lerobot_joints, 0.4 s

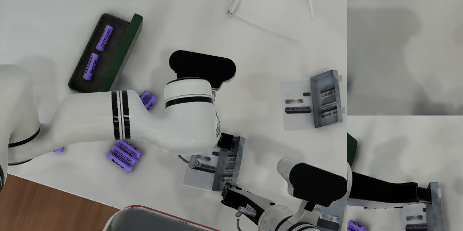R joints -5 105 -137 -117 -159 -59 229, 218 -51 59, 31 46 -83, 5 -88 -47, 9. L joints -54 -119 133 74 139 79 -254, 292 10 27, 9 -10 -99, 6 -99 11, 54. Camera 96 16 1017, 22 6 -97, 28 -96 0
{"right_j1.pos": -5.0, "right_j2.pos": 105.2, "right_j3.pos": -137.3, "right_j4.pos": -117.1, "right_j5.pos": -158.6, "right_j6.pos": -59.2, "right_j7.pos": 229.2, "right_grip.pos": 15, "left_j1.pos": -53.5, "left_j2.pos": -118.7, "left_j3.pos": 132.9, "left_j4.pos": 74.0, "left_j5.pos": 139.0, "left_j6.pos": 78.7, "left_j7.pos": -253.9, "left_grip.pos": 91}

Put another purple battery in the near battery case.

{"right_j1.pos": -5.0, "right_j2.pos": 105.2, "right_j3.pos": -137.3, "right_j4.pos": -117.1, "right_j5.pos": -158.6, "right_j6.pos": -59.2, "right_j7.pos": 229.2, "right_grip.pos": 5, "left_j1.pos": -51.2, "left_j2.pos": -113.8, "left_j3.pos": 132.1, "left_j4.pos": 82.9, "left_j5.pos": 137.2, "left_j6.pos": 83.2, "left_j7.pos": -254.8, "left_grip.pos": 91}
